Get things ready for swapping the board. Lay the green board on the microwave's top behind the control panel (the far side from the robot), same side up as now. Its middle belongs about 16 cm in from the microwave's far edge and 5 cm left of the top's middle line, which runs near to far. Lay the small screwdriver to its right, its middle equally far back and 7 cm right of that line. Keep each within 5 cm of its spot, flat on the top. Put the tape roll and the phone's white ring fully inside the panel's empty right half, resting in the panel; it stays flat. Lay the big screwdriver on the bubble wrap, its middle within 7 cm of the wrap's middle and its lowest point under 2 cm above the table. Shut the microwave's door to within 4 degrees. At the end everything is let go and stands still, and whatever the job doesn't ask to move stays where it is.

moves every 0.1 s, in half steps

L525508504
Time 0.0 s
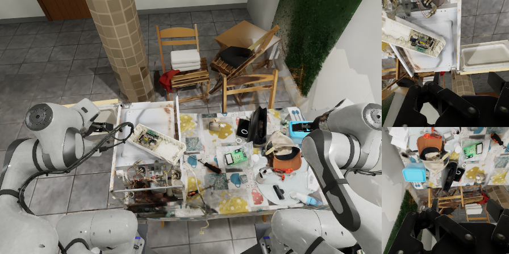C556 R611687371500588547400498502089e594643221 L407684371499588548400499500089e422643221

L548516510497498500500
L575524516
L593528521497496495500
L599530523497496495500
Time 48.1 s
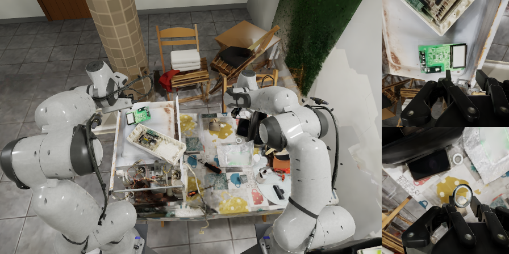C556 R567777456498600501441500419037e583655351 L412727432505598518403509477052e417620309

R509472460497506495490
R512480468497506495490
R509480472498506494490
R510476476499506496490
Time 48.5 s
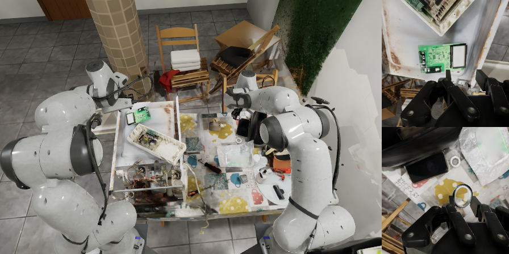C556 R567777454499600499441499420037e583654350 L412727432505598518403509477052e417620309

R508476480
R503480483
R502488489
R498498494
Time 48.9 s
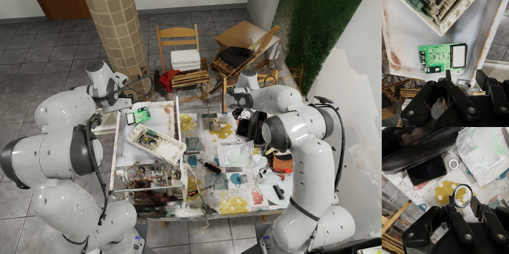C556 R568773452500600499439500421037e584650348 L412727432505598518403509477052e417620309

R499504498
R498506504
R500506507
R500504507
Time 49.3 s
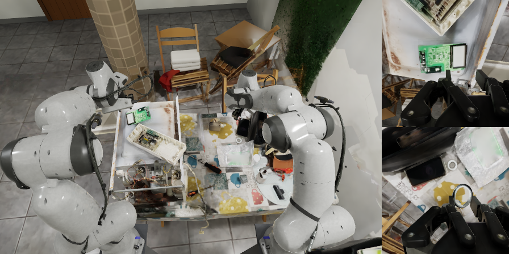C556 R568773451501600499439499421037e584650348 L412727432505598518403509477052e417620309

R501504509
R501504509
R501504509
R501504509
R501504509
R481490497500504500490 L476502514501498502500
R461476483500508500490 L455504529
R441462468499512498490 L433506544502496503490
R429448454499514498490 L421510555502496503490
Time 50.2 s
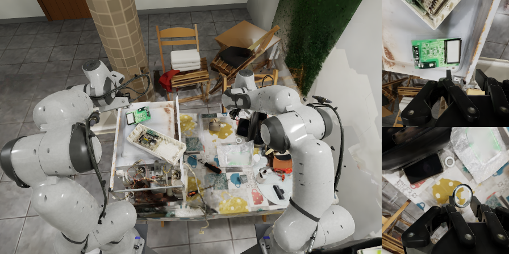C556 R562771451500600500436500423037e582649347 L406727435503598520403508475046e415621312

R428438443499516498490 L416512561501496502491
R454448444496512498490 L438510548
R460446440496514498490 L439510550501498502493
R461446437496516498490 L435508550501498502493
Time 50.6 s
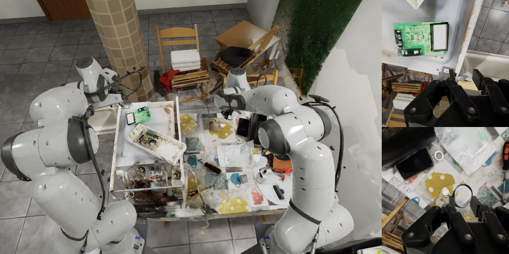C556 R552765446501600500431501428037e578645342 L396729442502598521404507473038e410624318

R452442431496518498490 L426506554501498502494
R462452439496512498490 L439506545
R458450436496512498490 L434508546500498503493
R457448435496514498490 L433508547500498503493
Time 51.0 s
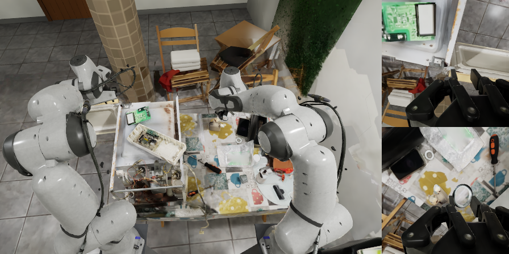C556 R543759441501600500426501433037e576640338 L386730449500597523404507471031e407627323

R449444431496518498490 L425508553500498503495
R463454440496514498490 L438506541
R459452438496514498490 L436508542498498501493
R458452436496516498490 L432508545497498502493
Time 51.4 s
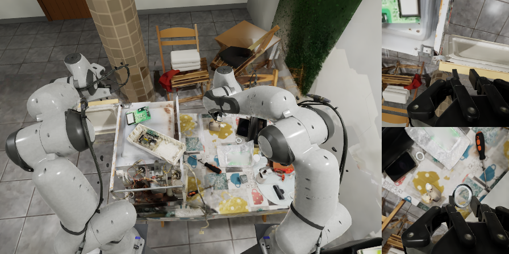C556 R534753435501600500421501439037e574637333 L377731455498597524405505469025e403631328

R450448432495518496490 L422506549497496502493
R463456440496514498490 L438504541
R459456438496514498490 L435506543497498500493
R457456438496516498490 L432508545497498500493
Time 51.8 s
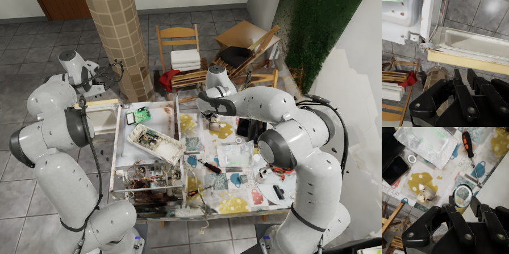C556 R526747430501600499416501445037e572635329 L367731461496597525406504467018e399637334

R449452433496520498490 L422508552498498501493
R460460443496514498490 L436506542
R456460440496516498490 L433508544498498501493
R452460438496518498490 L430508546498498501493
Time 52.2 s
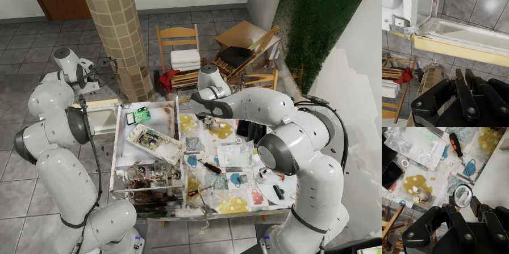C556 R517742424501600499412501453037e570633326 L358733467494596526406503465011e396643339

R443458432496522498490 L419508552498498501493
R457464442496516498490 L434508541
R452464441496514498490 L436520542498498501493
R449466441496512498490 L435530543498496501493
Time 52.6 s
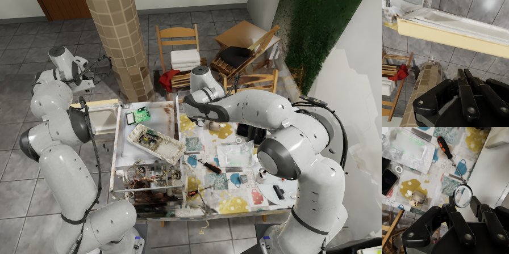C556 R509739418501600499408501460037e569631323 L349734473492596526407502464007e393650344

R439464437496514498490 L430536546500494503493
R452468448496510498490 L443530537
R448472446498510497490 L456542531
R445474446498510497490 L468552525498496501500
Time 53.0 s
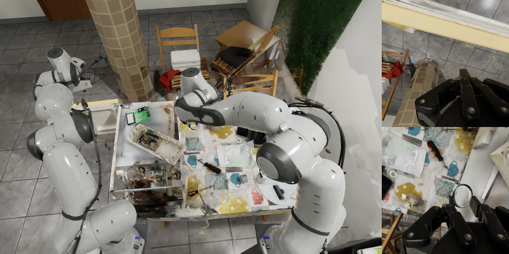C556 R499735411501600498406501466037e567631320 L341740478490596527408502461000e390662349

R436474440496512498490 L470562521500496503500
R449478448496510498490 L477548516
R445484448496510498490 L482552513
R442492448496512498490 L485558510502494503500
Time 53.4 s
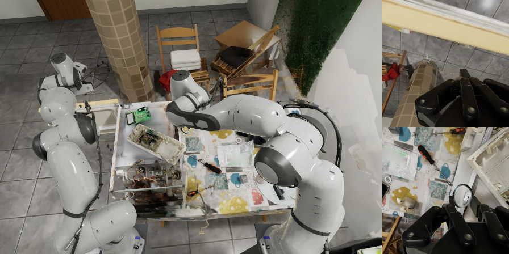C556 R491733405501600498404501471037e564631318 L339748479490596526408501461000e389668352

R432498445496514498490 L487568506502494503500
R446500454496512498490 L489554505502494503500
R442506455497512495490 L489544491502492503500
R438510456497514495490 L484534477501492502500
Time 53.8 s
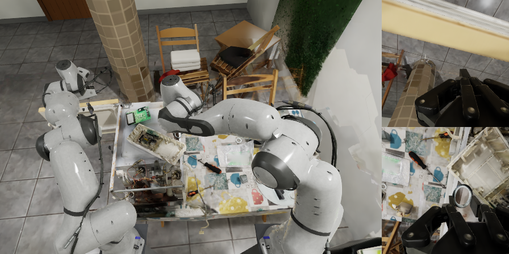C556 R481733398501600498403501477037e562631317 L338758480488596527409500460000e389672354

R429514450495516496490 L482532464501490502500
R441512458495512496490 L486524463500492500500
R440518459495512496490 L486512449499490498500
R437522459496514498490 L486498434498490497500
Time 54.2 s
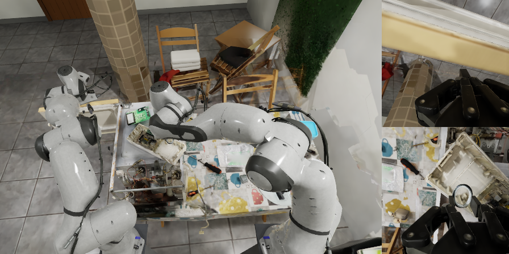C556 R471735391501600497401501485037e557634317 L336764478486595528410499457000e388671353

R435526455496516498490 L485488425496490498500
R449542462498512497490 L484484407494484495500
R465556474498506497490 L485484391493476493500
R479556488 L487488387491474494500
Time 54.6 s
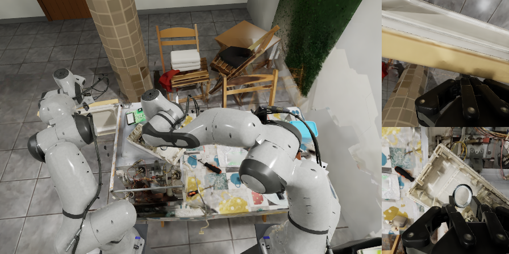C556 R464741385503600496401503490037e553637317 L332763470484596525413499451000e387664350

R488552496 L493490378490472492500
R490544500 L500490374491472491500
R492538499 L505490375491472491500
R492530499 L515490370492470489500
